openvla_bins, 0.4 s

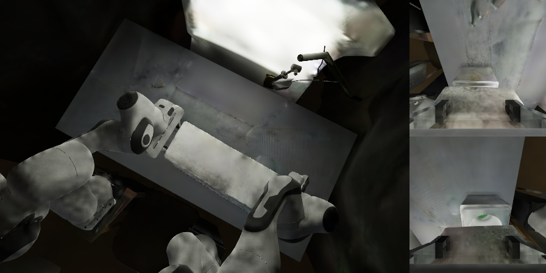R 245 210 1100, -34 -5 94, -53 84 -15, 77. L -121 4 1137, 37 38 85, 52 -84 16, 77. Camera 1340, 0 -18 -98

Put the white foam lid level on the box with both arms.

132 136 136 128 128 130 255 134 134 136 128 130 129 253
